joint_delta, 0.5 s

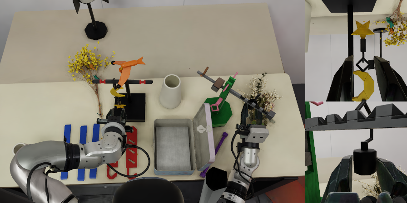R joints -14 -11 -32 12 15 -21 21, 339 -320 136, 95 -15 28, -16 -99 -1, 26. L joints -103 65 -112 -36 69 20 -61, 340 91 134, 87 -5 -49, 7 100 2, 24. Camera -9 -3 864, 46 -2 -89, -5 -100 -1

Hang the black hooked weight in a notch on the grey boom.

R544523524407490560466474 L500500500500500500500501
